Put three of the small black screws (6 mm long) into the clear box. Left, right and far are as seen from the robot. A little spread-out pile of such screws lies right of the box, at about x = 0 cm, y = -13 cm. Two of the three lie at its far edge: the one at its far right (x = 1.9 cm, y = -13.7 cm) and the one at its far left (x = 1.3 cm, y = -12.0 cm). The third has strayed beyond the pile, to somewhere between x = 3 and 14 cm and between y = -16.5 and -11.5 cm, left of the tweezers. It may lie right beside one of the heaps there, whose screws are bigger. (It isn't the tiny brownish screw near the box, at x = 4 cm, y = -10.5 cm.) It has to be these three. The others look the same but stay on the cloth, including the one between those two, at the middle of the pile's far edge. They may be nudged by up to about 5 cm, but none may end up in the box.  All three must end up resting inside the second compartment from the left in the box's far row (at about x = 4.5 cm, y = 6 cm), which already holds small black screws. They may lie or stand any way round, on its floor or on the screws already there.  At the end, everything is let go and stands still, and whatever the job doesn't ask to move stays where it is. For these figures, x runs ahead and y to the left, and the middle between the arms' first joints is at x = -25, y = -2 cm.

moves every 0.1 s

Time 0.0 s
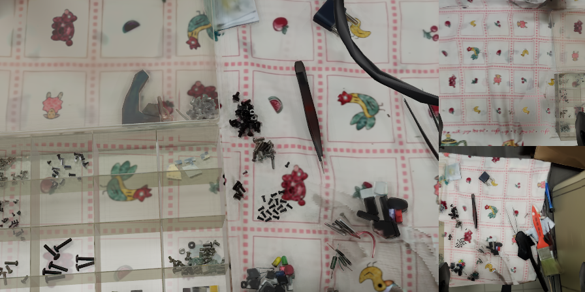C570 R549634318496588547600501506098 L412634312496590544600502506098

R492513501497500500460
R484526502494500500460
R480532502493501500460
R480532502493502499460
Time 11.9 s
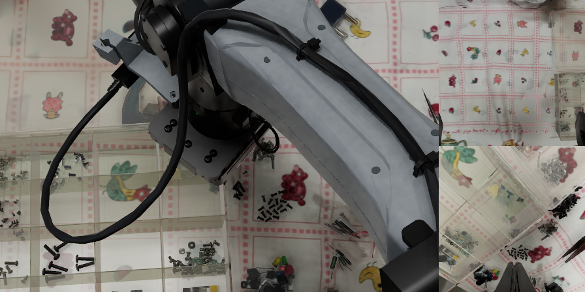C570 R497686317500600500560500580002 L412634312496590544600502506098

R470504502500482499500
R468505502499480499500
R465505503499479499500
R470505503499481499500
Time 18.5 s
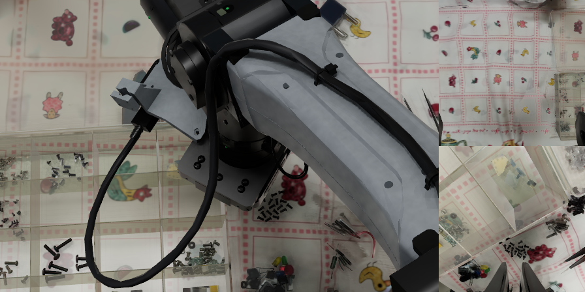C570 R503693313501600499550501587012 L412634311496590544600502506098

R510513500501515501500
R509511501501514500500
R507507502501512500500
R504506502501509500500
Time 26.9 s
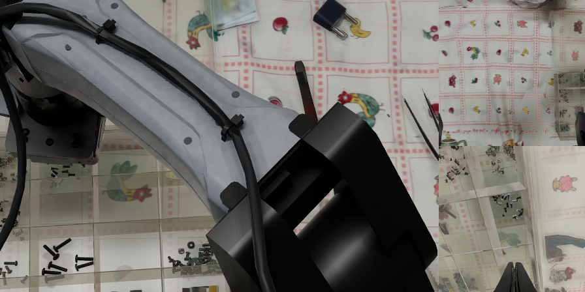C570 R467687320500600501507499600003 L412634311496590544600502506098

R478524499499482499500
R482524498499484499500
R487525498499488500500
R493522499500493500500
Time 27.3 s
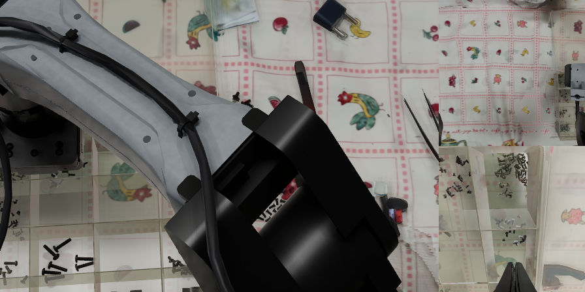C570 R461693321499600501494499600003 L412634311496590544600502506098

R498522497499496500500
R503522493497497498500
R504522492497498497500
R502521493497498498500
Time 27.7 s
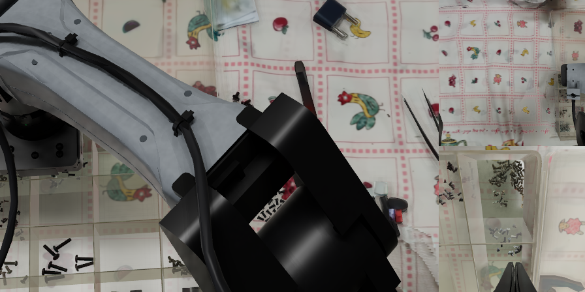C570 R461696321498600502493498600003 L412634311496590544600502506098

R503522493497498498500
R503522493497498497500
R503522492497499497500
R503522493497499497500
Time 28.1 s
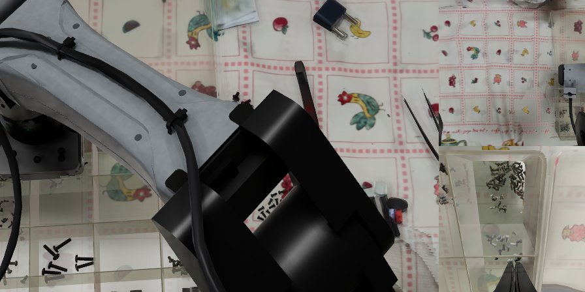C570 R461699321498600502492498600003 L412634311496590544600502506098

R503520492497499497500
R503516492497499498500
R503514492497499498500
R503512493497499498500
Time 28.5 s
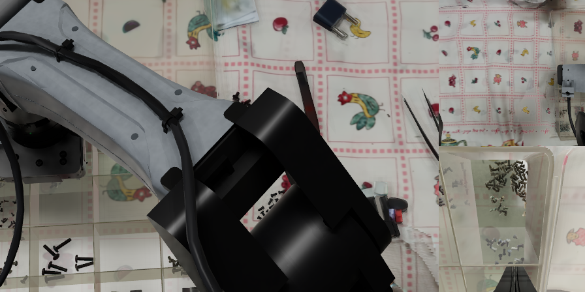C570 R461701321499600502492498600003 L412634311496590544600502506098

R503512493497499498500
R503512493498499498500
R502510494
R501506495
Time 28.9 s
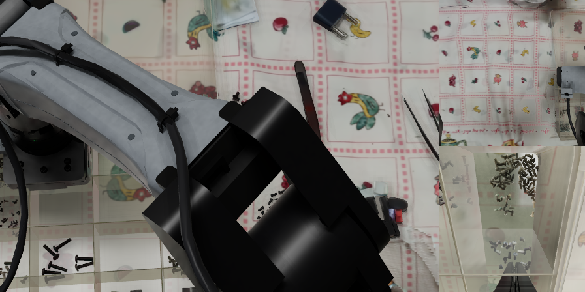C570 R462703320500600500492500600003 L412634311496590544600502506098

R499503497
hold
hold
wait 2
R500500500500500500506
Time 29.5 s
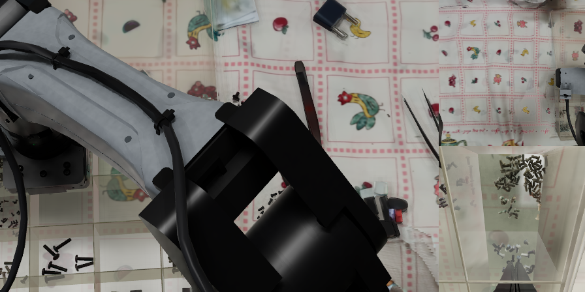C570 R462704319501600500492500600003 L412634311496590544600502506098

R500500500500500500506
hold
hold
hold
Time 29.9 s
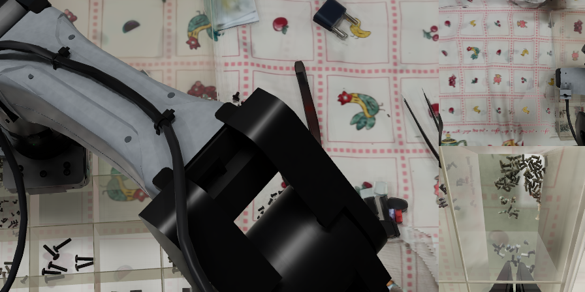C570 R462704319501600500492500600007 L412634311496590544600502506098

hold
R499494501501500501500
R498488502502500503500
R497477503504500505500
R496466504506500507500
R495453505508500509500
R493442506510500512500
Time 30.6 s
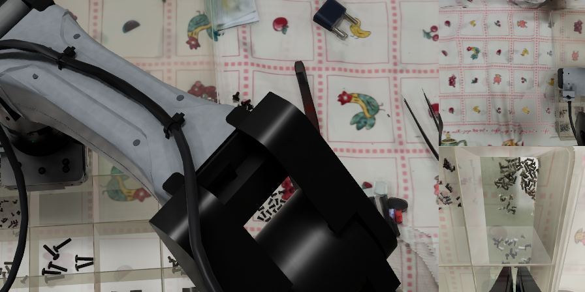C570 R461699320497600503492497600007 L412634311496590544600502506098

R510450504508495509506
R527463501505491505506
R534476498502488502500
R540483501501487501500
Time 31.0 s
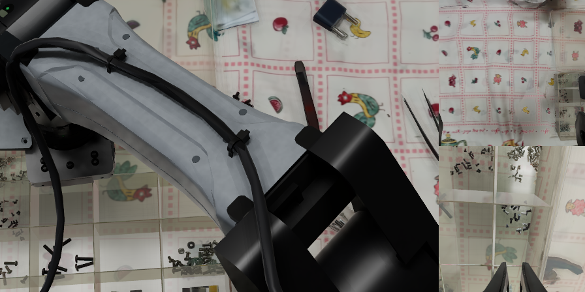C570 R468692319495600504483495598012 L412634311496590544600502506098

R541483500501486502500
R537482499502486502500
R537481499502485503500
R539483498502484503500
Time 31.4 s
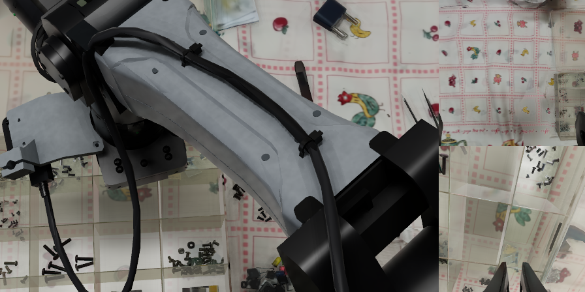C570 R482692318497600502470498595012 L412634311496590544600502506098

R538484498502485502500
R538485498502485502500
R539485498502484502500
R538486498501485501500
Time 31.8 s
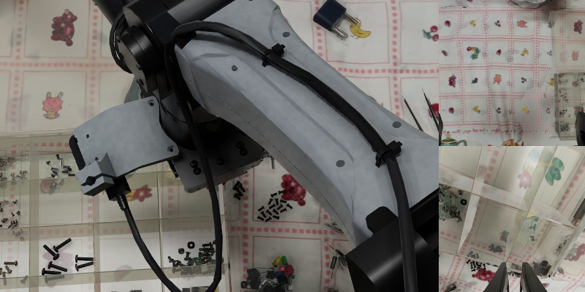C570 R495691317498600500457500590012 L412634311496590544600502506098

R539489497501484501500
R540492495501483501500
R538494495501484500500
R527502498502485500500
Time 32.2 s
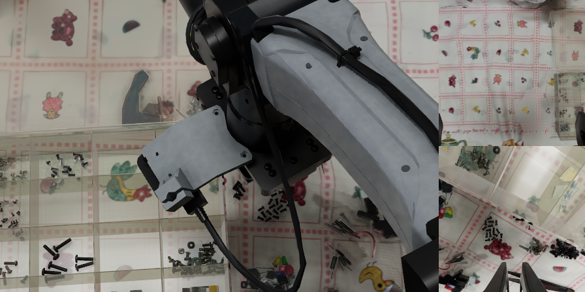C570 R507692316500600497445502583012 L412634311496590544600502506098

R517510500502486500500
R512514500502488500500
R511512501502490499500
R511509501501493499500
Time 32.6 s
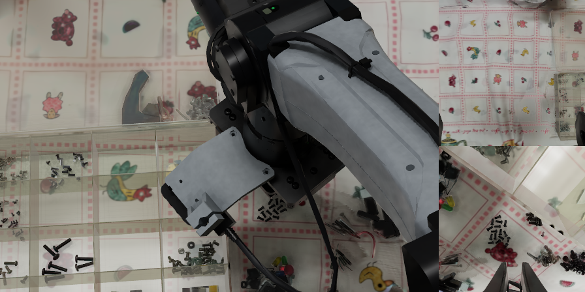C570 R509698315500600497434502575012 L412634311496590544600502506098

R509507502501496499500
R508507503
R507508502
R507508501
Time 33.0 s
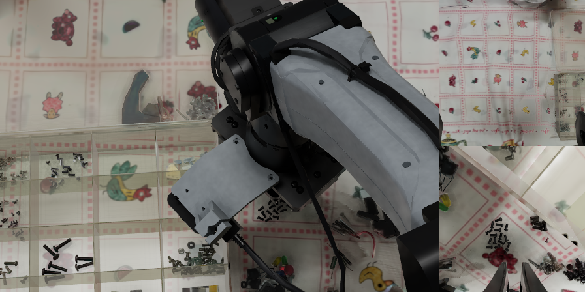C570 R510701315499600498432501573012 L412634311496590544600502506098

R507508501
R507507502
R507505502
R507502502
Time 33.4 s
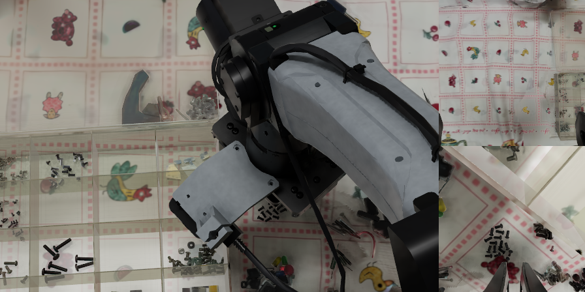C570 R510703315500600498431501573012 L412634311496590544600502506098

R507500502
R507499503
R507499503
R505499502
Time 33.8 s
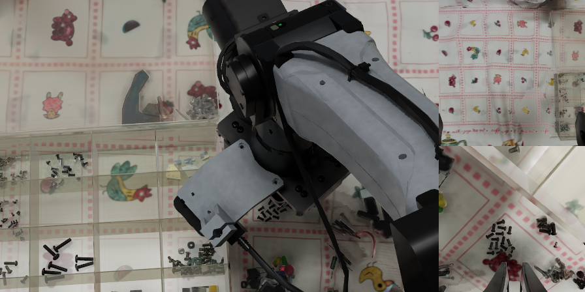C570 R511703315500600498432502574012 L412634311496590544600502506098

R503499501
hold
hold
hold
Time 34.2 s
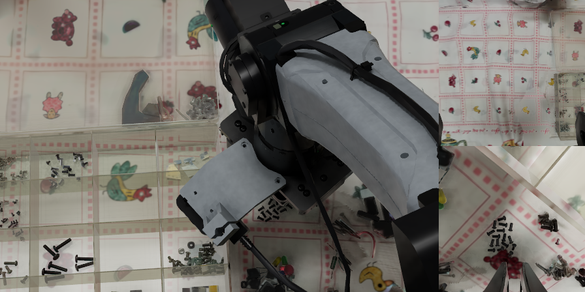C570 R512704315501600498433502574012 L412634311496590544600502506098

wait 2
R500502500
R501505501
R501507501
R501506500
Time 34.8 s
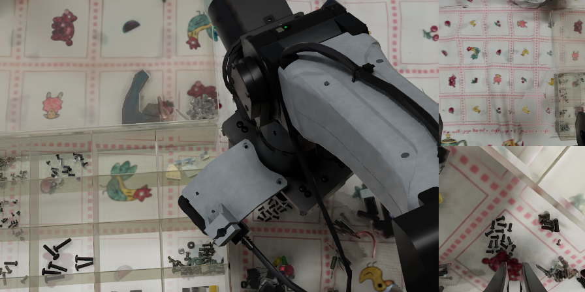C570 R512705316500600499433501574012 L412634311496590544600502506098

R501508499
R500509499
R500510499
R500508499
